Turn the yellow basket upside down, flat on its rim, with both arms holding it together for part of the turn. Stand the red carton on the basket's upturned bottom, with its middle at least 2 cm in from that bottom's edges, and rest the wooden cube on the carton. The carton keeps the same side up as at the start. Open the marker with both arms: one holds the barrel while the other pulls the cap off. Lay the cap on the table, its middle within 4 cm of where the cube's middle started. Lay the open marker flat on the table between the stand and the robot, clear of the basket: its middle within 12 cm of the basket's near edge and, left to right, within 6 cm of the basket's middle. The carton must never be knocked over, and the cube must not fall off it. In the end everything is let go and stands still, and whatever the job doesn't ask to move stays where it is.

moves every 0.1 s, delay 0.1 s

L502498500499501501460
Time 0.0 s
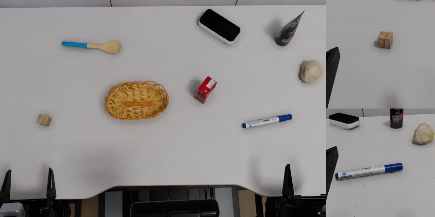C573 R583693276499490600600506502095 L417701273494504600600503506094

L504495501497503502460
L508490503493507506469
L512486505490511509488
L518483509487515511500
L521482512485517513500
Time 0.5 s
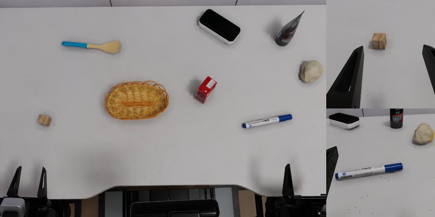C573 R583693276499490600600506502095 L421696274505515599599514493052

L524483517484518514500
L527485520484519514500
L529489522484519514500
L531491524485520514500
L532495527486519514500
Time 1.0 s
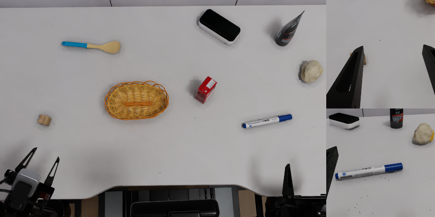C573 R583693276499490600600506502095 L433688283529540587585531457052

L535498527486519515500
L541504526486522515500
L543507527487522514500
L545514525488522514500
L548518524488522514500
